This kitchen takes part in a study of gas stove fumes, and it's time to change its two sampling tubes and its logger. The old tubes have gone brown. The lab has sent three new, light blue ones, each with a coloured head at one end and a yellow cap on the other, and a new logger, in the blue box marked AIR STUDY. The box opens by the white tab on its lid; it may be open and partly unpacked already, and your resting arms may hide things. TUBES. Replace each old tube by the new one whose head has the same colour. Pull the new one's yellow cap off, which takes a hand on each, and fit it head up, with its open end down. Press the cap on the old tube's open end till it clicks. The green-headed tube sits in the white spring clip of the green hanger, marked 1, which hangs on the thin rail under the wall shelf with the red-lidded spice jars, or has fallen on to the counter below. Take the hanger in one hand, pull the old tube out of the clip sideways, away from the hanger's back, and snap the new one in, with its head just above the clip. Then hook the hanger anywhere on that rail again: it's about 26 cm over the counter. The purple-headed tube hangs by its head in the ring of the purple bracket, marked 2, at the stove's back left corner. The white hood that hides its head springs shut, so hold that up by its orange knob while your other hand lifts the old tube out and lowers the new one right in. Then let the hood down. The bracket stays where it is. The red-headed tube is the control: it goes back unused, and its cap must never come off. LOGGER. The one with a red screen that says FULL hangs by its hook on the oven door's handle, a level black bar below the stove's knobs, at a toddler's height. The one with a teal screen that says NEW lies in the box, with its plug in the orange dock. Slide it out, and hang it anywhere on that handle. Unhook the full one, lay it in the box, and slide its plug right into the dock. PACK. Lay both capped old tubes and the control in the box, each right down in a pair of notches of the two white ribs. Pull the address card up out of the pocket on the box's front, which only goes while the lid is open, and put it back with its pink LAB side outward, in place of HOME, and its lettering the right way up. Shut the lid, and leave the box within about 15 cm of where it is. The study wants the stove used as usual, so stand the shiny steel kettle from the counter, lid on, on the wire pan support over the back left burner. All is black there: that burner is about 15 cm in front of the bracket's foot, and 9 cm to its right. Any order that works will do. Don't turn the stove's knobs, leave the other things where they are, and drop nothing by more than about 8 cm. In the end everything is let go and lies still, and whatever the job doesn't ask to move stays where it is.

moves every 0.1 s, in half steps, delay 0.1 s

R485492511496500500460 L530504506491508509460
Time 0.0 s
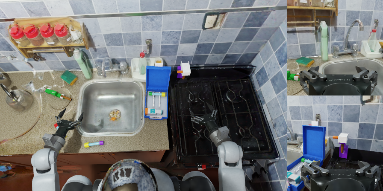C564 R566745353471529591595501530102e591750200 L397746348520528594598499479102e390750192

R469486522492502498460 L559508512483514517460
R467478520496500498460e550482537 L557500511489514515460e422456527
R463478520496498498460e572456536 L556500509489514515465e400424528
R463486522490500495460 L564512508481516519477
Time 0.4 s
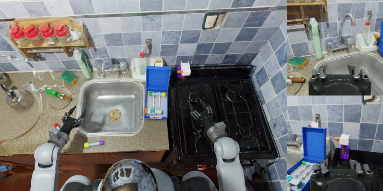C564 R562742358473533590596502528048e598748207 L407748351524540589595507471050e377741198

R465486516492498496460 L558506506485514515488
R467484516494498496467e573438553 L556510505485514517500e404388568
R465484522490500495481e580428569 L564514508483516521500
R467488518492498496500 L554506507487514517500
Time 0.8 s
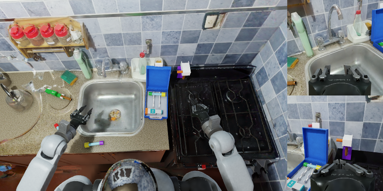C564 R555739362474540588596503527000e612737218 L420749353527553580590515460038e356720213

R467484520494498496500 L552508507485512515500e448396601
R465484522492500498500e557424582 L562510510483514519500
R471484518494500496500e554410567 L550506509489514517500
R473488520494500494500 L548508509487514517500
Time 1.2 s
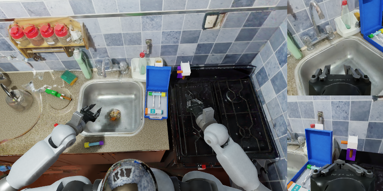C564 R549736366475544586596502527000e623722232 L431751354528564572584520450038e347697236

R464484524492500496500 L557510511481514521500
R477484521494500494500e536336574 L548504509485512517500
R479484523492502492500e505220584 L524504507485512523500e532360596
R468486528488502493500 L532510502480516525500e554348599
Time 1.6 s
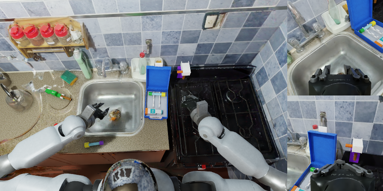C564 R542733369475548584597505525000e628692248 L442753354526575561576523439038e349677257

R462482534489500489500e448288601 L519510491480518525500
R458480534491500491500 L505512478478520525500
R458478534490502493500 L478516461478518525500e573370514
R456474535490502493500 L459514453480518527500
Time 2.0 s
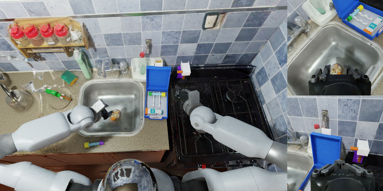C564 R534729375479557579597502524000e619657264 L444756349520587544561524425038e361651269

R460474536492500496500 L449516447480516525500
R464476536492500496500 L451516449481516523500e561422486
R474486524494502498500 L462512464487510515500e555436489
R474482528494502496500 L464510464487510515500
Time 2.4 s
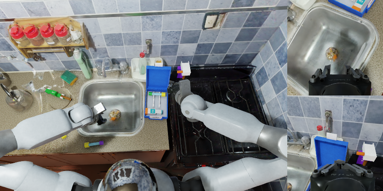C564 R527725381481562576597501523000e610645274 L435759339510595531549522416038e373634267

R474486532490502497500 L457514451483514519500
R478482533e470482530 L466510462487510515500e550456497
R480486535494502498500 L466510460487510515500e566448500
R478492537490502495500 L457514449483516519500
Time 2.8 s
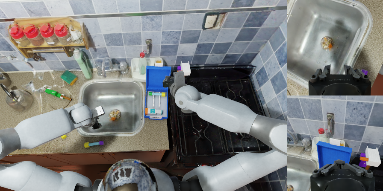C564 R522724386483567572598501522000e603640281 L428761330501598520539518410038e382625267

R482486537494502496500 L466512458485512515500
R486490537492502498500e478502535 L468512458487510515500e566464508
R483492543490502497500e475506541 L459514447483514519500e585456513
R486490539494502500500 L464512458485512517500
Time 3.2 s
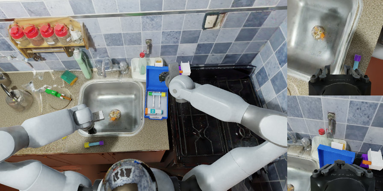C564 R518721394486572568598500520000e596638288 L420764319489599508526511404038e396618268

R488492539494502498500 L468512462487512515500
R490496537492502498500 L467514454485512515500e569478518
R488492539494502500500 L467514452485510515500e581476519
R495494524e493510520 L480508473491506509500
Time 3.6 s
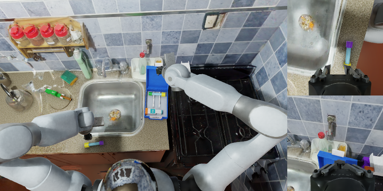C564 R516720401487576564598500519000e591638294 L414766312479598501518505402038e406614272

R495496520498500500500e495514520 L489516483494504506500
R495498518496500500500 L489522485496504504500e526504528
R495496520496502498500 L489522487496504504500e526504528
R493496516 L491518485496502504500
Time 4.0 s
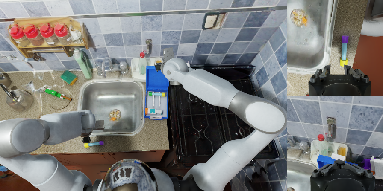C564 R515720404488577563598500519000e589639296 L412770310477597499515503401038e412614275

R495498514498500500500 L495516490
R497500512e497512514 L495514490496502504500
R497498512498500500500e497512514 L495514490
R497498512496502500500 L494514494498502504500
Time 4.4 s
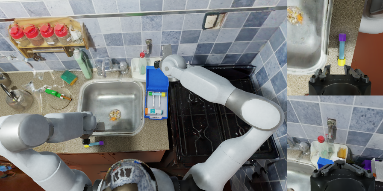C564 R514720406488578561598500519000e587640299 L411772308475597497514501401038e413615279

R499496512 L494512494
R496498508 L498506494
L500502496
hold
